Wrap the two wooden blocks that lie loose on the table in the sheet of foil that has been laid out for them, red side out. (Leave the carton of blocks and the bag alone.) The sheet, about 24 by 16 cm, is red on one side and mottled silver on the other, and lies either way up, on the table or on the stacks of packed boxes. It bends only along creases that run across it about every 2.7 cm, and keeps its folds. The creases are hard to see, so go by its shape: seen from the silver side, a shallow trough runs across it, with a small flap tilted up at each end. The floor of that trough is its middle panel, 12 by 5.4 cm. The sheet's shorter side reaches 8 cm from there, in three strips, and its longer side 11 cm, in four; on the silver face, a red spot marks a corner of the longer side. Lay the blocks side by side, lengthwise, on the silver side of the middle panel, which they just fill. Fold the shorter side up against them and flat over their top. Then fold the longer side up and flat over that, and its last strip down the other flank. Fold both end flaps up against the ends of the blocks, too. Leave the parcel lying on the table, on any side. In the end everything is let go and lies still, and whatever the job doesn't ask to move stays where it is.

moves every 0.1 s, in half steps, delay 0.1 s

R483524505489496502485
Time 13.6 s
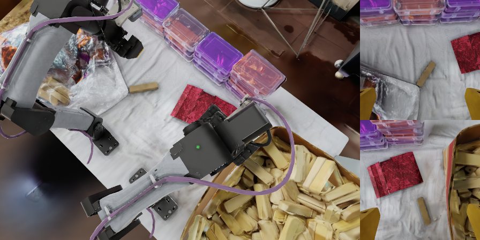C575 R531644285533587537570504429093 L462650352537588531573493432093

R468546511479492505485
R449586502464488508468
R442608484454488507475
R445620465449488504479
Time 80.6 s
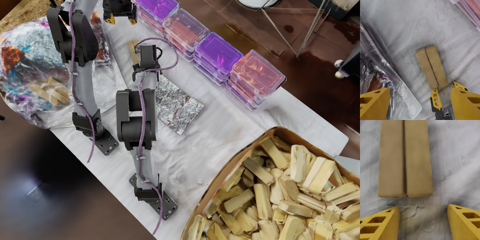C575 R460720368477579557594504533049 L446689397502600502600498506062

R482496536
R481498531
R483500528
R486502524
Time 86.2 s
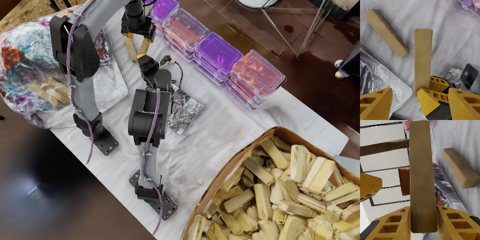C575 R462695366442504581495599491024 L464686377501600499598499482057

R503474494513502496490 L504484499505504497500
R502474498511500496490 L505484497
R502480498509500497490 L504490499
R502482500507500497490 L504496499
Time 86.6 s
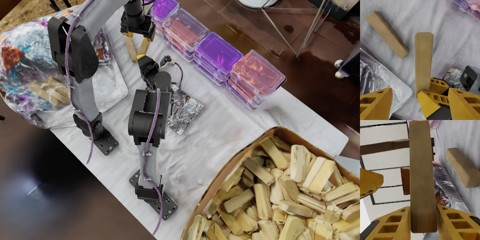C575 R462694365442502582495600494024 L464684377502600501598498481057

R502484500507500497490
R502488500
R502490500
R502490500
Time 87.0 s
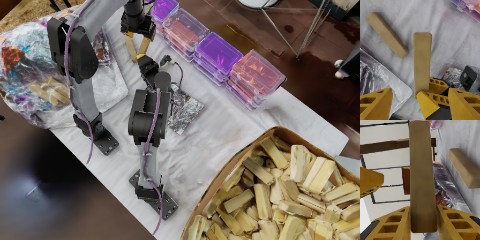C575 R462693365442501582496600496024 L464684377502600501598498481057

R502492500
R502494500
hold
hold
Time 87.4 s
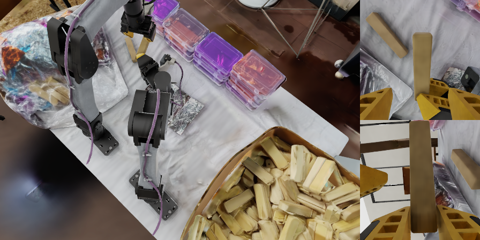C575 R462692365442500582496600498024 L464684377502600501598498480057

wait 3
L501522496
L501544492500502500500
L502564488
L504566490
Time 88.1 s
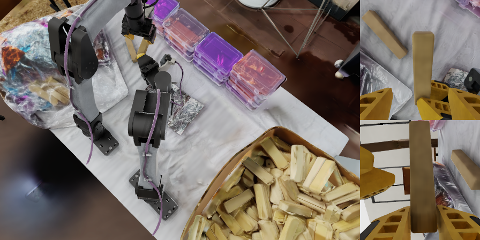C575 R462692365442500582497600498024 L464688375501600500598499480057

L506554501507502497500
L505544507509502495500
L505524509509500495500
L505508509507500495500
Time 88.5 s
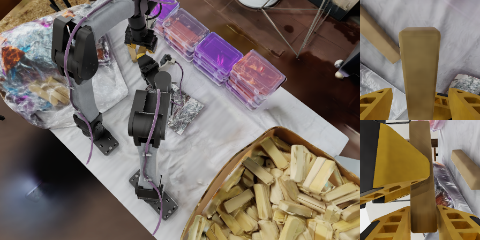C575 R462692365442500582497600498024 L464698374500600498598499478057

L503496507507500497500
L500496502
L498496500
L498494498
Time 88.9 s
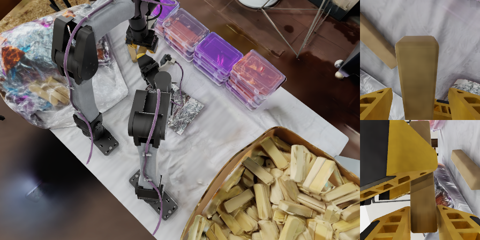C575 R462692365442500582497600498024 L465699375502600501598499478057

L498496498502500500460
L496498497500500500460
L496502497500500500478
L499502496498500500490
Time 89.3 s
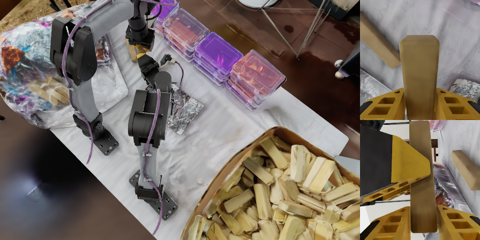C575 R462692365443500582497600498024 L465698375502600502598498478026

L498502498498500500490
L499502496498500502490
L499502496
L498502498
L498502498
L499502496
L499502496
L498502498
L498502498
L498502498
L498502498
L498502498
L498502498
L498502498
L498502498
R498500500498500502514 L498502498
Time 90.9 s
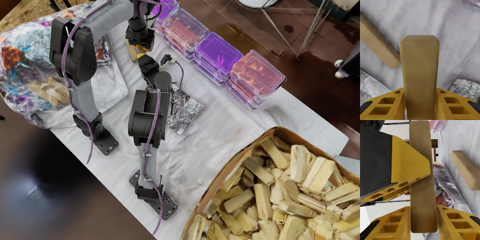C575 R462692365443500582497600498024 L465698375503600503598498478026

R498500500498500502513 L498502498
R498500500498500500510
L501502504
L505502509
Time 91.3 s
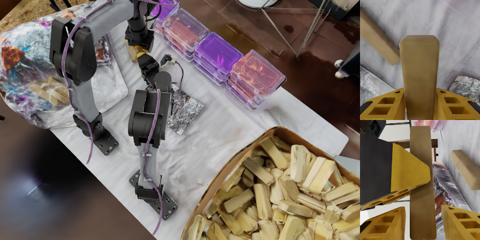C575 R462692365443500582496600497035 L464698374501600500598499478026

L505502509
L505502509
L505502507
R508498489 L505502509
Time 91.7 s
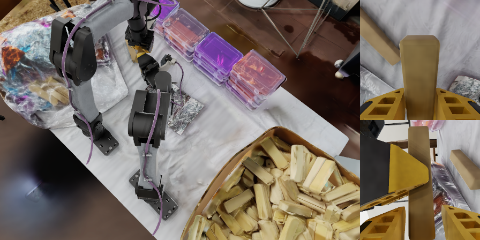C575 R462692365443500582496600497035 L464698374501600500598499478026

R513500480 L503502507
R527502460 L503502507
R539502446 L503502505
R557490422490494484500
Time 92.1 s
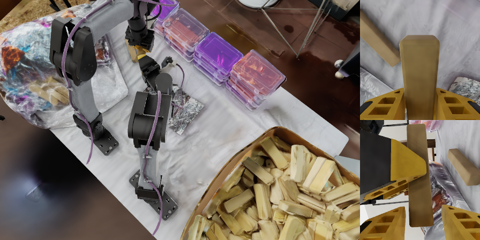C575 R464693362444502583495600494035 L465698374502600501598498478026

R564474405479488470500
R573464388463482455500 L487508518500474500490
R575476377450478449500 L476516537498448500490
R573516364430474448505 L470526556498424500490
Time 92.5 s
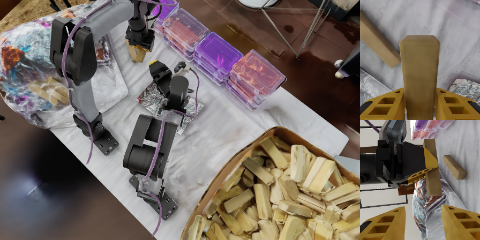C575 R479679349447516583515598490035 L465700375502600501599499484026

R579538351411474447505 L470528572502410498490
R593524329404474444505 L479532576504412499490
R605494305403472437500 L486536573504418499490
R616474286402470431500 L492540561504442499490
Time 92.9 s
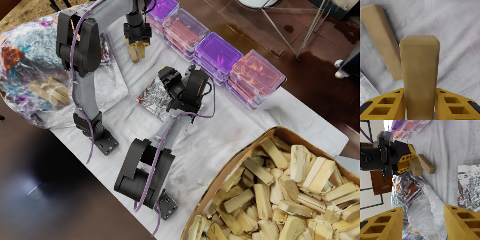C575 R489682341450547573533588466042 L461706386500600501597499523026

R621466269395468426500 L492542549502462498490
R621470257392466429500 L493526531502478498490
R616472250391466435500 L496508524505486497490
R602482263410470457505 L495494515505490497490
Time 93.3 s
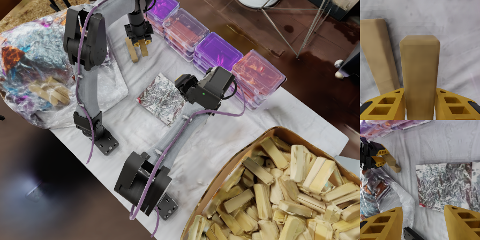C575 R505675326468576557556564448042 L461713390500600501594500535026

R579500292430474482505 L496492513504490499490
R544526343448478506500 L494492511502492498490
R529526387465482515500 L494492509502492498490
R512520437477484514500 L494492509502494498490
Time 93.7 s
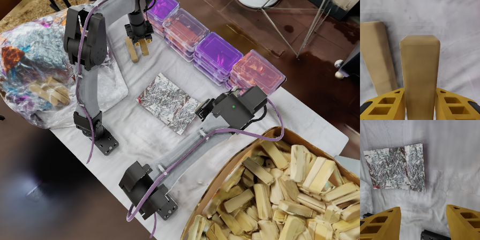C575 R521671300481593533569536437046 L461713391500600502593499536026

R502516466486488512500 L495494505
R493514483488490512500 L498496502
R492514489490494513500
R494514489490496513500
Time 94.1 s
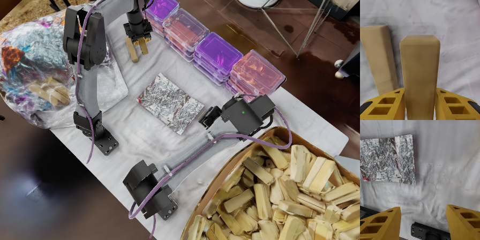C575 R523672295480594529572534439046 L460712392500600503592499539026

R493514491490498513500
R495512491490500511500
R497508493492500509500
R499502496
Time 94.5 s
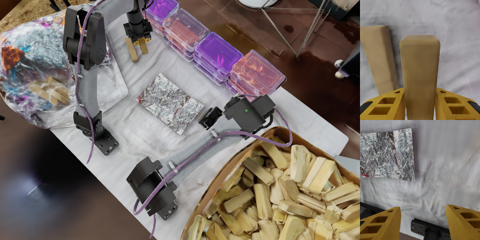C575 R522674294475594525571535439046 L460712392500600503592499539026

hold
hold
hold
hold
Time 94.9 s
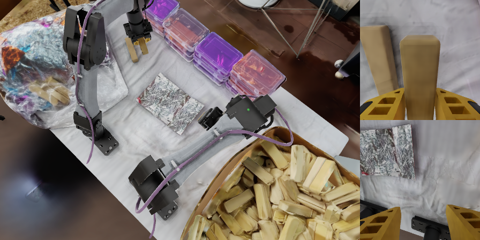C575 R522674294474594523571535439046 L460712392500600503592499539026

hold
L499526504500498500490
L497552508
L497568508
L494578501
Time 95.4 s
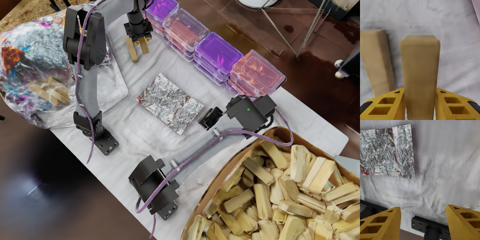C575 R522674294474594523571535439046 L461714394501600505592497539026

L494566497493498503490
L495550495493498503490
L495536493493498503490
L495532491493498503490
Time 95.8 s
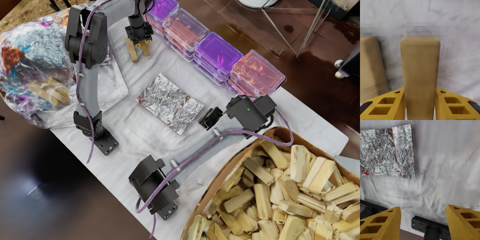C575 R522674294474594523571535439046 L461719395502600506592496539026

L494532489493498503490
L494532489491498503490
L494528489491498503514
L495520491494498501508
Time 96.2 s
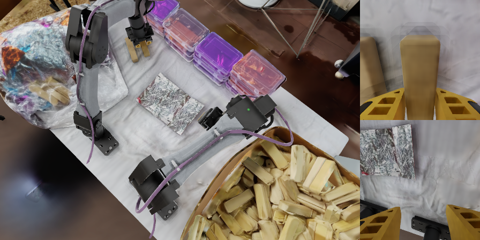C575 R522674294474594523571535439046 L460722394501600504592498540028

L497508495498498502505
hold
hold
hold
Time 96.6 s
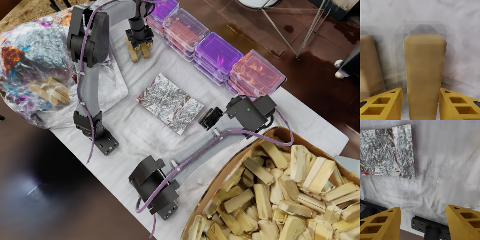C575 R522674294474594523571535439046 L460723393500600503591499541034

hold
L500492500
L502484500
L500470500
L502456500
L502434500
L502414502
L502422502
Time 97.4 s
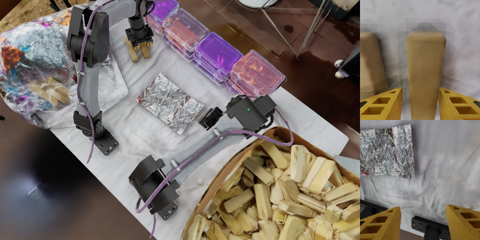C575 R522674294474594523571535439046 L460721393500600502591500541034

L500436498
L487446490
L478448488
L468446487507502497540
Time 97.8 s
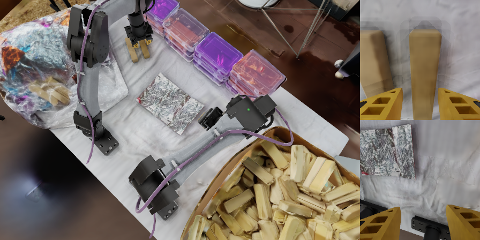C575 R522674294474594523571535439046 L460718393499600500591501541034

L462448484505502497540
L473454490507504497540
L488460496507506497520
L500464500507508497510
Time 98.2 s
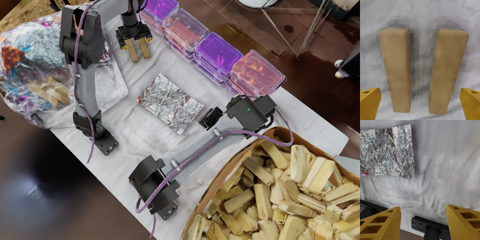C575 R522674294474594523571535439046 L454715391499600500590501544092

L502464502507508497500
L504464503509508497500
L504464501509508497500
L502468500507506497500
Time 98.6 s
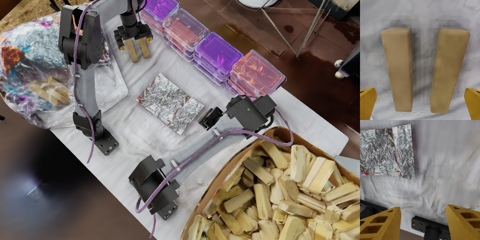C575 R522674294474594523571535439046 L454715391499600500591500542092

L500478500
L498494498
L501502496
L501504496
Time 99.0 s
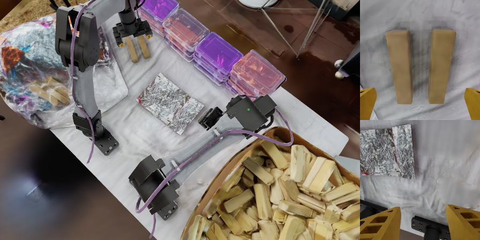C575 R522674294474594523571535439046 L454711392501600504591498540092

L499504496
L498504498
L500504498
hold
